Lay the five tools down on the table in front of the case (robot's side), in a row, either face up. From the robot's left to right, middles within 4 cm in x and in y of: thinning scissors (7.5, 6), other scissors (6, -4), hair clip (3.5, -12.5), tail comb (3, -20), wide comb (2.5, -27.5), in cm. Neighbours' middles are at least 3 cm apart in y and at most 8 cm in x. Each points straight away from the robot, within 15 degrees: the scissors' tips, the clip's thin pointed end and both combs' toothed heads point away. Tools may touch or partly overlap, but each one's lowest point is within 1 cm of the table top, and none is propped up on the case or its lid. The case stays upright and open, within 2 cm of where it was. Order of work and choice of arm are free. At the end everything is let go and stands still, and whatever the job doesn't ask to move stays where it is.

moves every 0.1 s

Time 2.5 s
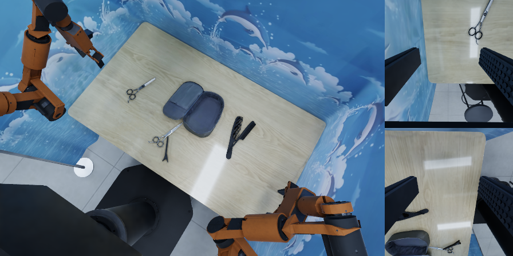C575 R571700238498600497447496416072e526673221 L414695363499600500585501447072e383669322

L503502496500499500466
L507504492500498500466
L520510477500496500475
L531516463500494500494
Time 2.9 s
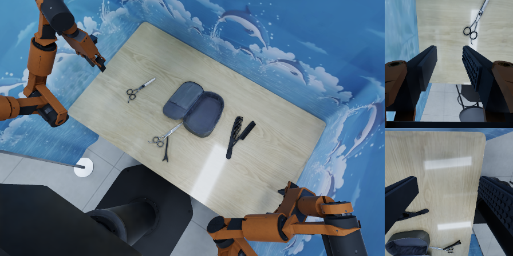C575 R571700238498600497446496416072e526673221 L420698356499600501587501452035e387671316

L538519456500493500500
L541521452499491499500
L542521450499491499500
L542521450500492500500
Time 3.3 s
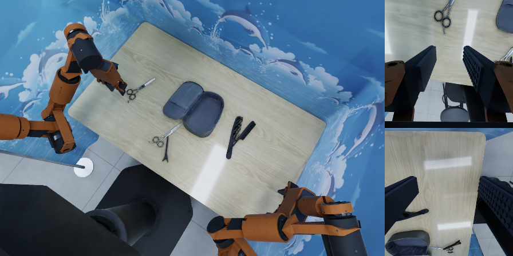C575 R571700238498600497446496416072e526673221 L438706336500600500593500463036e398677299

L542521451500492500500e513509467
L541521451499492500500e509506472
L541521451500493500500
L542520450500492500500
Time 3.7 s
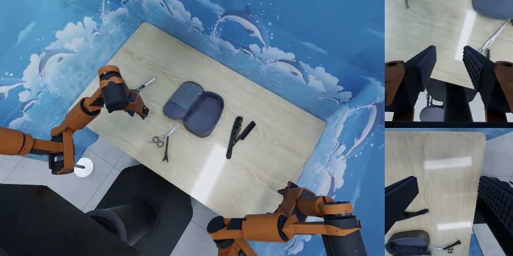C575 R571700238498600497446496416072e526673221 L456716315499600500597501476036e404680285

L541520450499491499500e512500474
L542520451500492499500e509499482
L537521456500494500500
L534520459500494500500
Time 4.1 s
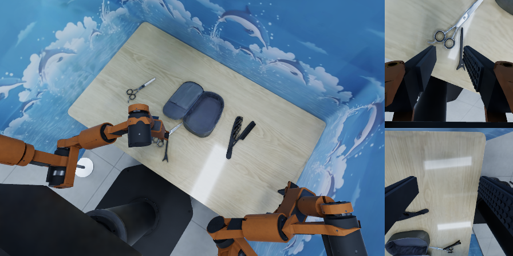C575 R571700238498600497446496416072e526673221 L471723297500600500599500488036e409679277

L522518474500496500500e502498509
L510517489e497500511
L503511497
L501505499
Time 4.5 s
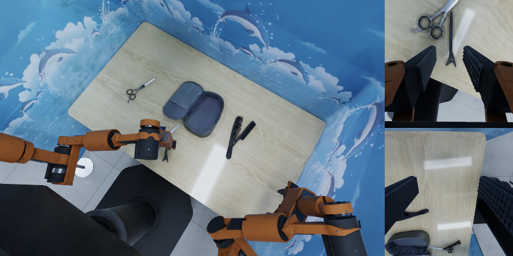C575 R571700238498600497446496416072e526673221 L477730290500600501600500491036e408679279

hold
Le499499508
Le499499508
hold
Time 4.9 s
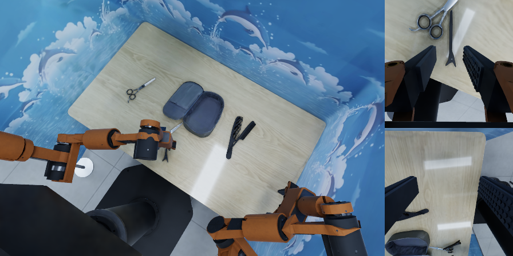C575 R571700238498600497446496416072e526673221 L477731289500600500600500491036e408679281

hold
hold
L500503499500499500494
L500506499500499500494
L501518498500500500495
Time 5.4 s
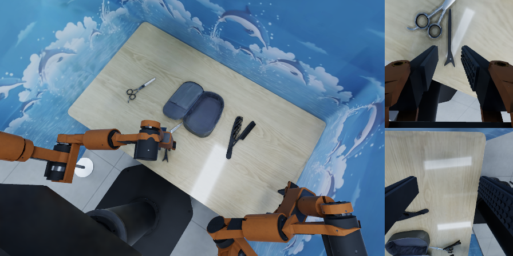C575 R571700238498600497447496416072e526673221 L478732289500600500600500492031e408679281

L501529496e490504507
L500531497e490504509
L499529499
L500519500
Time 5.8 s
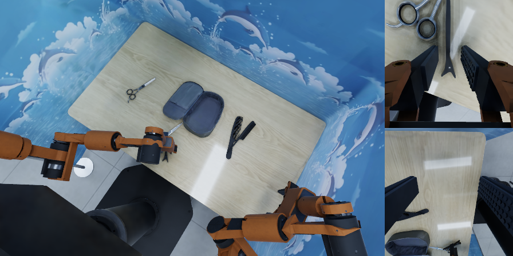C575 R571700238498600497447496416072e526673221 L478745288500600500600500492030e404681283

L500511500
L500505500
L500502500
hold
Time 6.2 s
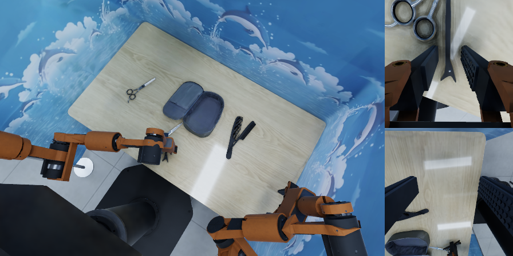C575 R571700238498600497447496416072e526673221 L478747288500600500600500492030e403681283

hold
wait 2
L500501500500500500470
L500501500500500500470
L500500500500500500482
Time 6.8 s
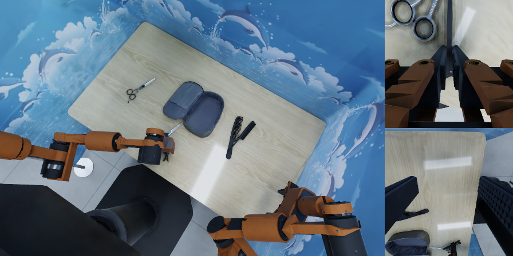C575 R571700238498600497447496416072e526673221 L478747288500600500600500492007e403681283

L500500500500500500495
L499500500500500500494
L500500500500500500494
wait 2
L500497500
L500494500
L500487500500501500494
L501481499500502500494
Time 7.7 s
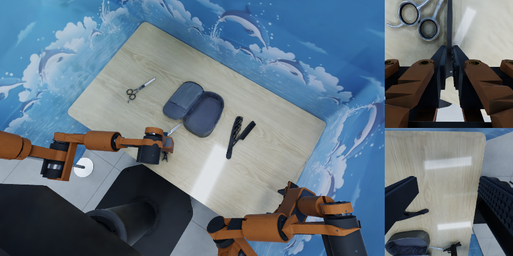C575 R571700238498600497447496416072e526673221 L477744288499600500600501491007e404681283

L506485495500510500494
L509490492500518500494
L510499492500519500494
L510508493500518500494
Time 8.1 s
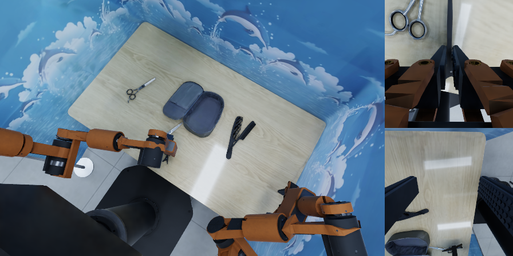C575 R571700238498600497447496416072e526673221 L481742285499600501594501466007e407679285

L506512496500510500494
L502514499
L501511499
L500508500e499503492
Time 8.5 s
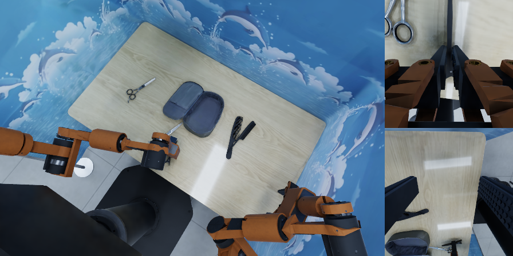C575 R571700238498600497447496416072e526673221 L483746284500600500592500461007e408678286

L500505500e499503491
L500502499
hold
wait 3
L500500500500501500514
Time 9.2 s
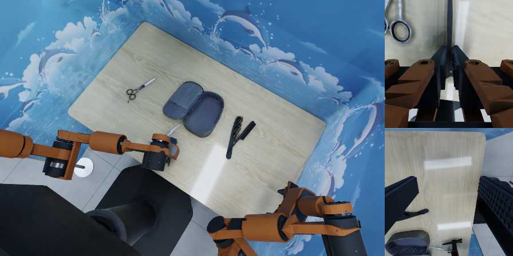C575 R571700238498600497447496416072e526673221 L482747284500600500592501460007e407679284

L500500500500501500514
L500500500500500500512
L500500500500500500505
hold
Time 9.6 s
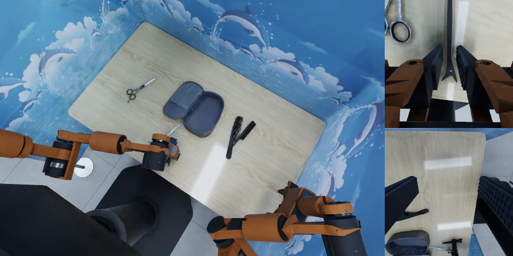C575 R571700238498600497447496416072e526673221 L482747284500600500592501460018e407679284

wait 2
L500494500
L500489500
L500471503500501500519
L500454506500503500519
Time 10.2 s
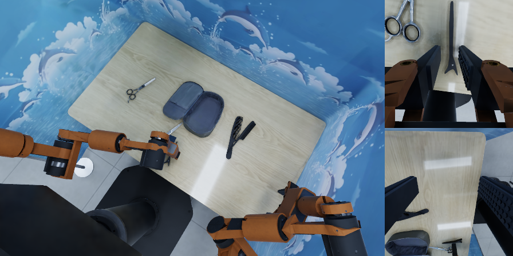C575 R571700238498600497447496416072e526673221 L482738285499600501591501459029e409677286

L501458524500512500514
L501466541500521500500
L501483550500524499500
L501497553500525499500
